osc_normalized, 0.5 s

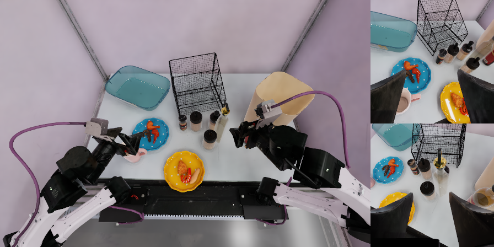R 179 -163 317, 87 40 -29, 38 -92 -10, 61. L 167 224 310, 93 -36 -10, -34 -92 19, 86. Camera -124 8 849, 51 3 -86, 1 -100 -3

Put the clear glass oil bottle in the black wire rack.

[0.193, -0.019, -0.301, -0.033, -0.119, 0.032, -0.39, 0.000, 0.000, 0.000, 0.000, 0.000, 0.000, -1.00]
